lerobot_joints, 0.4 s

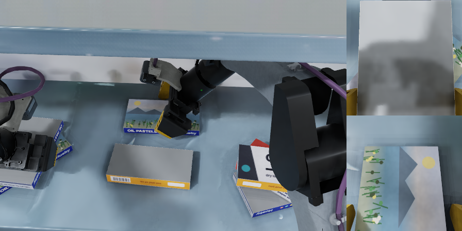R joints 21 125 112 -58 -38 -63, 419 41 24, 1 66 -75, 100 0 1, 92. L joints 17 70 53 -45 11 19, 289 288 31, 50 -4 -86, -8 -100 0, 84. Camera -112 -11 558, 70 4 -72, 5 -100 0
{"right_j1.pos": 21.4, "right_j2.pos": 125.2, "right_j3.pos": 111.7, "right_j4.pos": -58.3, "right_j5.pos": -37.7, "right_j6.pos": -62.8, "right_grip.pos": 99, "left_j1.pos": 17.3, "left_j2.pos": 69.7, "left_j3.pos": 53.3, "left_j4.pos": -45.1, "left_j5.pos": 10.8, "left_j6.pos": 19.2, "left_grip.pos": 91}

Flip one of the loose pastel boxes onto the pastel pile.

{"right_j1.pos": 22.0, "right_j2.pos": 117.3, "right_j3.pos": 105.2, "right_j4.pos": -48.5, "right_j5.pos": -40.6, "right_j6.pos": -53.1, "right_grip.pos": 100, "left_j1.pos": 16.7, "left_j2.pos": 68.9, "left_j3.pos": 58.6, "left_j4.pos": -51.2, "left_j5.pos": 12.4, "left_j6.pos": 16.9, "left_grip.pos": 47}
